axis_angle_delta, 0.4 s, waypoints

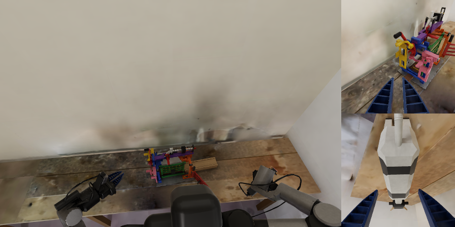R 266 -519 118, 25 -44 -87, 87 49 0, 69. L 327 305 268, 67 -67 -32, -70 -71 1, 14. Camera -65 41 1203, 65 -4 -76, -9 -100 -3

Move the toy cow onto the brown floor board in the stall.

right position: 1.2 -1.9 -3.9; rotation: -0.57 0.31 0.76 0.2; gripper: 7.0
left position: 0.1 -0.1 0.1; rotation: -0.20 -0.97 -0.17 0.2; gripper: 1.3
